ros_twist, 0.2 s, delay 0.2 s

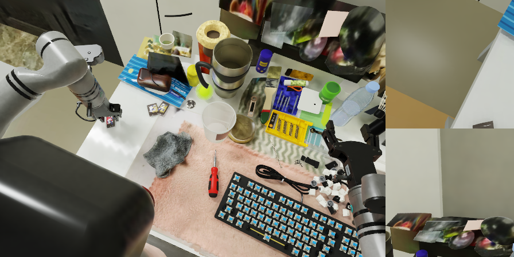R 422 -319 228, 92 27 -27, 28 -96 -1, 64. L 322 235 29, 9 5 -99, 47 -88 0, 36. Camera 89 -128 753, 37 17 -91, 40 -92 -1

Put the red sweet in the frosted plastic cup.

right_twist: {linear: {x: 0.000, y: 0.000, z: 0.000}, angular: {x: 0.00, y: 0.00, z: 0.00}}
right_gripper: {position: 0.064}
left_twist: {linear: {x: -0.004, y: -0.004, z: -0.020}, angular: {x: 0.00, y: 0.00, z: 0.00}}
left_gripper: {position: 0.036}
